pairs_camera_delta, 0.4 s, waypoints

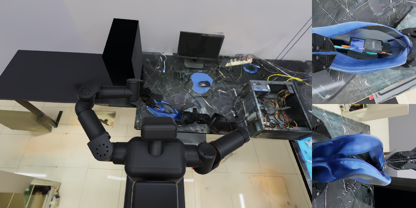R 145 102 1310, -92 -1 39, 21 -85 49, 69. L -21 15 1252, 29 45 85, -40 86 -32, 6. Camera 1212, 1 -50 -87

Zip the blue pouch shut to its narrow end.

R: position x=+0 y=+0 z=+0 rotation rx=+0.0 ry=+0.1 rz=+0.2 grip=-3 | L: position x=+54 y=+23 z=-26 rotation rx=-3.1 ry=-1.1 rz=+1.1 grip=-6
